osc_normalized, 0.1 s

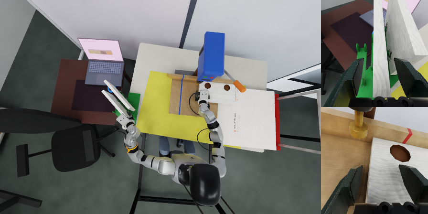R 483 -70 118, 88 -5 -48, 7 -97 23, 59. L 250 443 151, 54 63 -56, 76 -65 1, 49. Camera 234 196 884, 13 2 -99, 12 -99 0

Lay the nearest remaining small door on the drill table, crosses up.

[-0.001, -0.036, -0.001, 0.000, 0.000, 0.000, -0.48, -0.003, -0.002, -0.008, 0.000, 0.004, 0.003, 0.48]
